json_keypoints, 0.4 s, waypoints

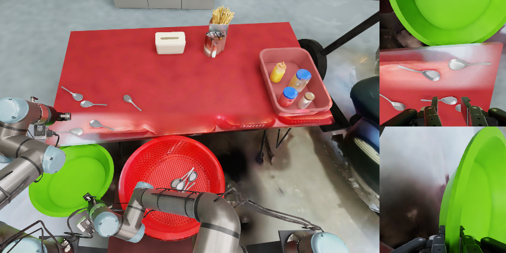R 227 408 -28, 43 50 -75, 57 49 66, 18. L 512 492 232, 45 1 -89, -2 100 0, 36. Camera -2 -2 1078, 49 -4 -87, -2 -100 3
{"right": {"points": [175.4, 348.2, 61.7, 216.5, 398.8, -40.8, 238.2, 417.6, -15.7]}, "left": {"points": [458.3, 490.5, 339.3, 512.0, 520.0, 232.3, 513.0, 463.6, 232.1]}}

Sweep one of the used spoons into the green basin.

{"right": {"points": [198.7, 350.2, 61.7, 244.9, 405.3, -35.0, 256.3, 415.2, -21.7]}, "left": {"points": [471.7, 483.4, 321.6, 524.9, 510.0, 214.4, 525.8, 459.2, 214.3]}}
